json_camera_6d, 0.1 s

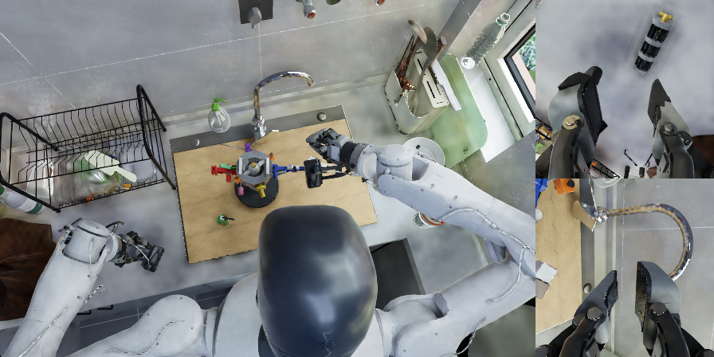R 118 -103 996, -67 -34 66, -16 -80 -58, 15. L -388 216 1122, 17 24 96, -37 91 -16, 37. Camera 1243, -1 -32 -95
{"right": {"position": [0.118, -0.103, 0.996], "rotation": [-0.726, 0.494, -0.479, -0.163, -0.800, -0.577], "gripper": 0.015}, "left": {"position": [-0.388, 0.216, 1.122], "rotation": [0.913, 0.326, -0.246, -0.370, 0.915, -0.161], "gripper": 0.037}}

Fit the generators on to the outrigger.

{"right": {"position": [0.118, -0.103, 0.996], "rotation": [-0.726, 0.494, -0.478, -0.163, -0.799, -0.578], "gripper": 0.015}, "left": {"position": [-0.397, 0.220, 1.115], "rotation": [0.827, 0.512, -0.233, -0.555, 0.809, -0.191], "gripper": 0.038}}
